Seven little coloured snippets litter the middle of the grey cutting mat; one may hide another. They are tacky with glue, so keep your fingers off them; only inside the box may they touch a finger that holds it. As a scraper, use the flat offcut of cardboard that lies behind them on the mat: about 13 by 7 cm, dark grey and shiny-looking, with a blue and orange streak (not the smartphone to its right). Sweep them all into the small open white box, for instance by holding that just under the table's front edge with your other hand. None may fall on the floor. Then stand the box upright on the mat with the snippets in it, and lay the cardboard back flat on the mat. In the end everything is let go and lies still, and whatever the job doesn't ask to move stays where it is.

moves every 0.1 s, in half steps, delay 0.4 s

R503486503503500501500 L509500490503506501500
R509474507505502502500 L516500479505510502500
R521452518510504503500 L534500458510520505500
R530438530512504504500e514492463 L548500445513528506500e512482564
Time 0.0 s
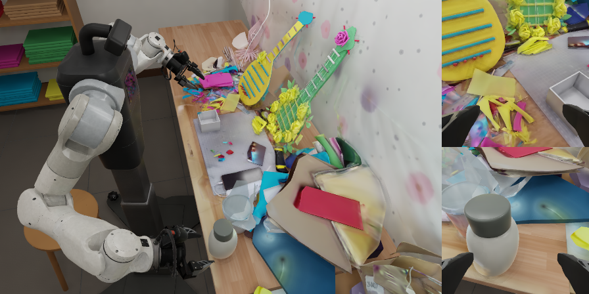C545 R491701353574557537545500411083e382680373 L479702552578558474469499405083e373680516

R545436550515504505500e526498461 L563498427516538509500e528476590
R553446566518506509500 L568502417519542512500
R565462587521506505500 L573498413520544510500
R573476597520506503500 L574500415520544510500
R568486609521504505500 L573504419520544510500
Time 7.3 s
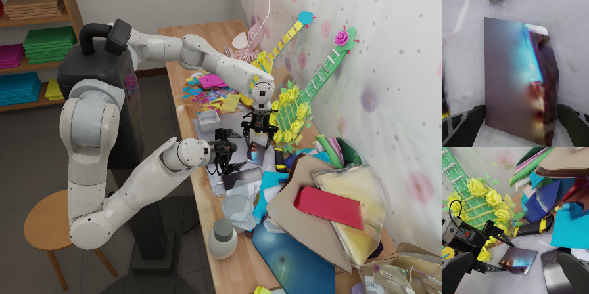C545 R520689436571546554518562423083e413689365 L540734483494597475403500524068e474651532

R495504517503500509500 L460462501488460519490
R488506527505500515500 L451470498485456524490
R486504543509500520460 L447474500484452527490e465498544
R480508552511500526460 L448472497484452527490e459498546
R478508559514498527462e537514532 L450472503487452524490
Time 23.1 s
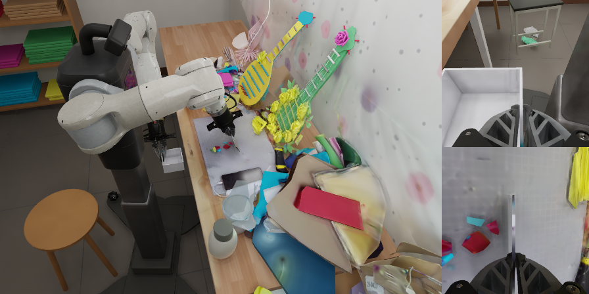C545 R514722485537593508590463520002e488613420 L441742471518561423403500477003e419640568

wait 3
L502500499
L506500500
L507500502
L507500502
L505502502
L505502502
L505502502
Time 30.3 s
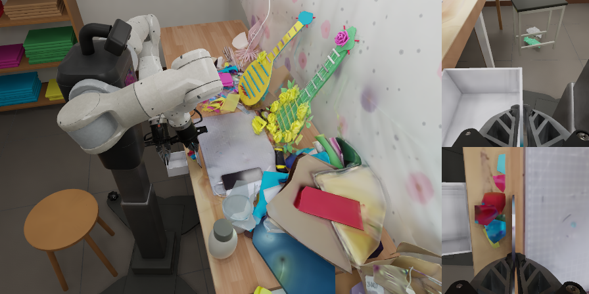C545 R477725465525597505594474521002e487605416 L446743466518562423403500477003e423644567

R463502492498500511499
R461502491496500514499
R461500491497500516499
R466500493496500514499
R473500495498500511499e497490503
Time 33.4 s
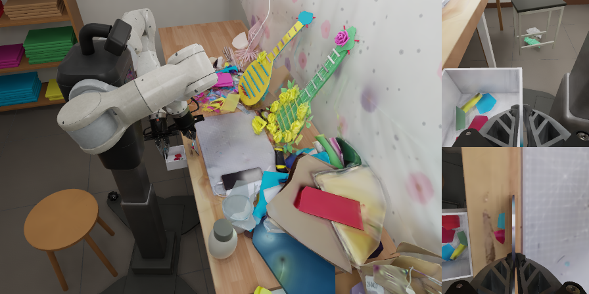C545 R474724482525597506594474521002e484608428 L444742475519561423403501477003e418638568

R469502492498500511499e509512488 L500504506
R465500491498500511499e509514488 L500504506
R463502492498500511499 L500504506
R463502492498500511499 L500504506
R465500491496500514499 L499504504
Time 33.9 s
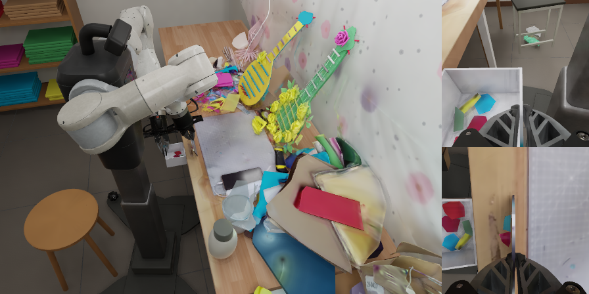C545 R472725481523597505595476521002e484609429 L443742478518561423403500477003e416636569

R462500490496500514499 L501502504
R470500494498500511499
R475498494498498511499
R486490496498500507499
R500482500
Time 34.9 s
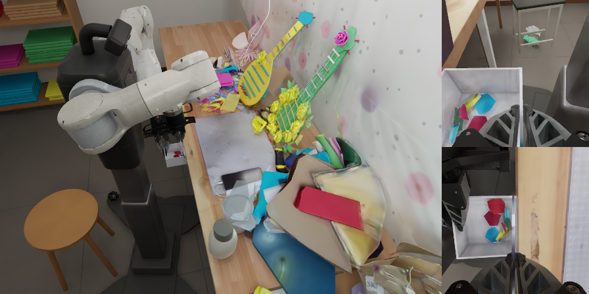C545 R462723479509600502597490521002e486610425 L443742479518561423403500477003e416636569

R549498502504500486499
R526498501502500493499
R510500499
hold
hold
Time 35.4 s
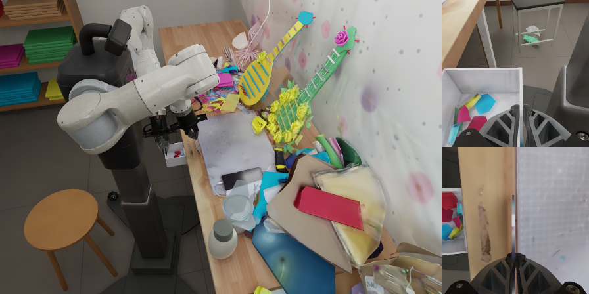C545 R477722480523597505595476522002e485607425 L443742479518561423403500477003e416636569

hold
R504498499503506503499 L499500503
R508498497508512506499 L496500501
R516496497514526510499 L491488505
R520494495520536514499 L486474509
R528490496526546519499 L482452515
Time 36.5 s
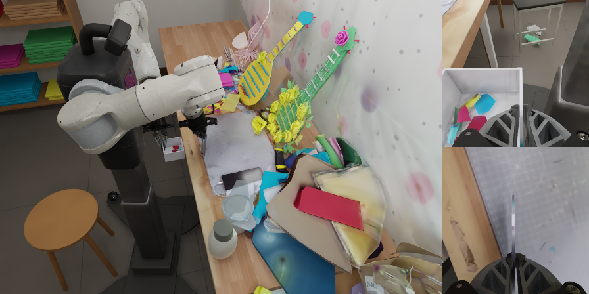C545 R485720479516597516598485488002e489608411 L441736483519562424403501476003e411628569

R533492497531554523499e501554413 L559482536
R531494498531554523499 L571496539e521512505
R530498496529552522499 L577500538e529520509
R532502495529552522499 L573502538
R530508496531554523499e482564436 L573504540
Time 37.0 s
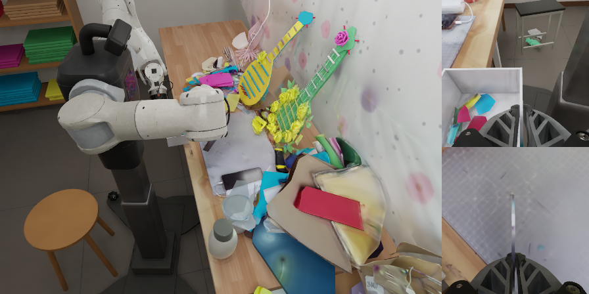C545 R494717478511592537580513442002e492615390 L447723492519562424403500476003e401616567

R530512496531554523499e477572440 L576502541
R528514496531554523499 L570506537
R533512497531554523499 L565510534
R534514494531554523499 L545514524
R534514494530554523499 L529518517
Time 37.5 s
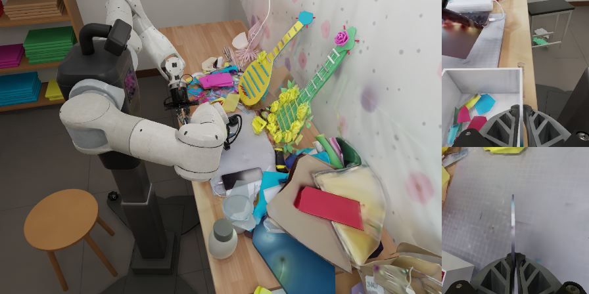C545 R503717477517582554540545420002e489628373 L467723503519561423403500476003e407621568

R530516494527550522499 L510520505
R530514496528546518499e465566479 L500516500
R523520494520536514499e467562484 L495512498
R515524495515528514499 L492510496
R510520499509516507499 L492506494
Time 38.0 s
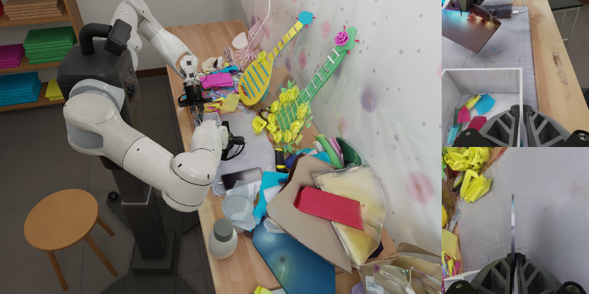C545 R512720477531570564489570429002e483643364 L480726510519562424403501476003e413628569

R505522496503506503499 L492504494
R504514499 L492504494
R500510500 L492504494
R499504503 L492504494
Re494510500 L494502496
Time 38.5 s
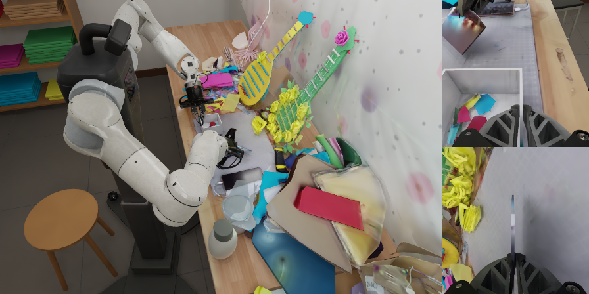C545 R516725476540565565466576445002e477654362 L481727510520562424403501476003e414629569

Re493510498 L495502498
L496502499
L496502499
hold
hold
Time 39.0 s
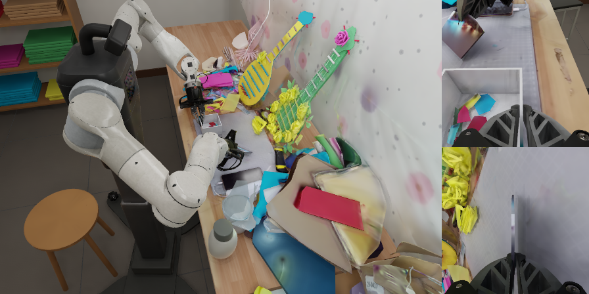C545 R516727476540564565466576445002e476655362 L480727510519561423403501476003e414629569

hold
R502500499499500498540 L497502499501502502524
R500502500500500500540 L497502499501502502524
R500502500500502500534 L503498501500500500517
R500500500500502500514 L505498502
L505498502
L503498503
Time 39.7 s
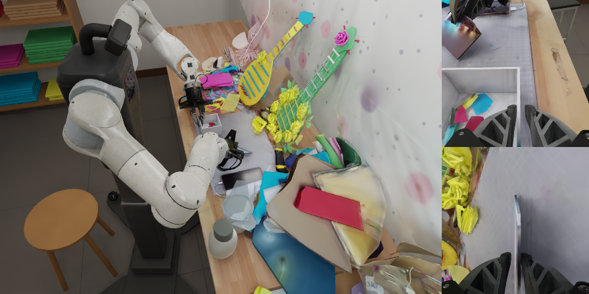C545 R517727476540564565466577445022e476656362 L479728509518562423403500477016e414629569

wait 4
L500494500
L501490502
R497500497 L501478502
R495500493 L499470503
R492502484 L498456507
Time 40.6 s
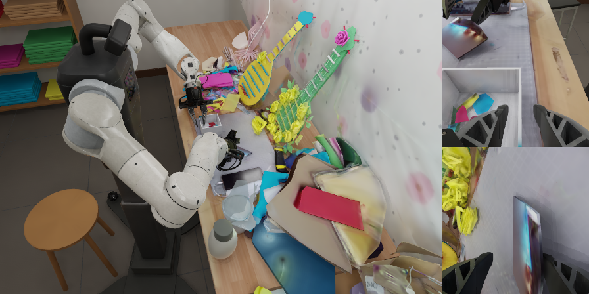C545 R517727476541564565466577445046e476656362 L480727510518562423403500477026e414629569

R488502479 L496446512
R484496472 L495434521
R481488471 L493430524
R482466468 L494434525
R483446470 L493440524
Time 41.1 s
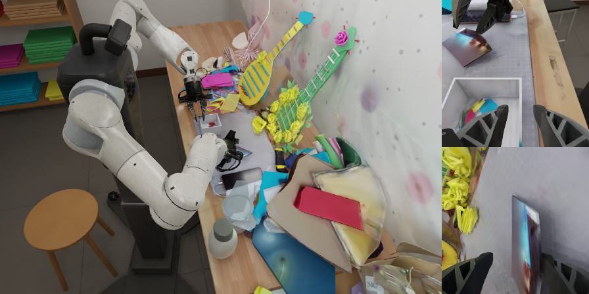C545 R515727474541564565466577446046e475655360 L479720512518562423403499477026e410625569

R487434475 L496458518
R490430478e475480464 L498472511
R495446485e477490472 L499488503e499486498
R495464491 L500496500e504490499
R496486495 L497502497
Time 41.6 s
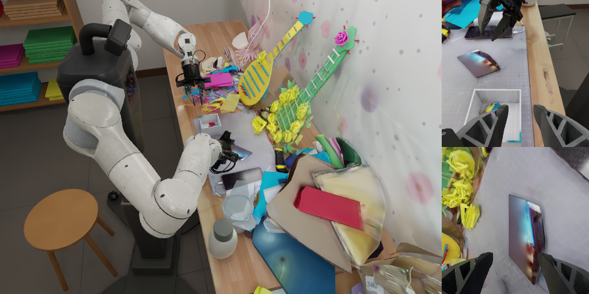C545 R511719467540565565465576445046e471651352 L478704518518562423403500477026e401617567

R501494497
hold
hold
hold
hold
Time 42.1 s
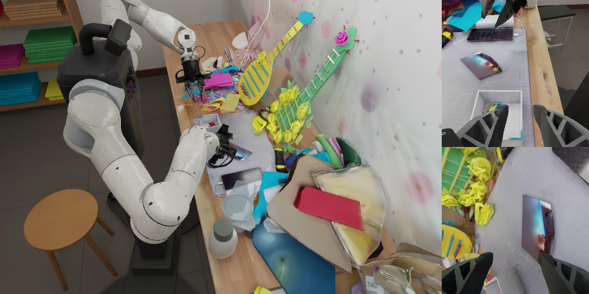C545 R509710464541564565466577445046e468648347 L478701519518562423403500477026e401615566

hold
hold
hold
hold
hold
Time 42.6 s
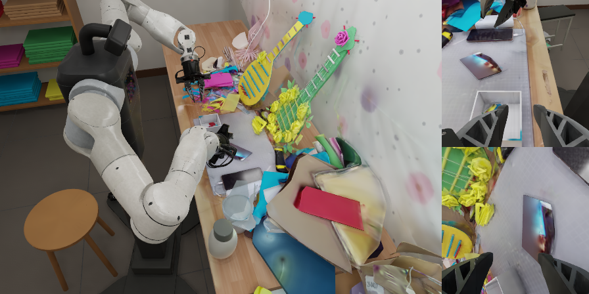C545 R509710464541564565466577446046e468648347 L478701519518562423403500477026e401615566

hold
hold
hold
hold
hold
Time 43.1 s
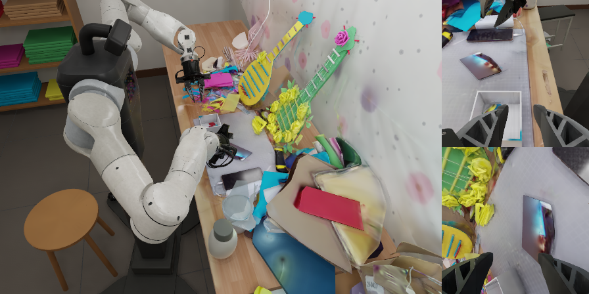C545 R509710464541564565466577446046e468648347 L478701519518562423403500477026e401615566

done
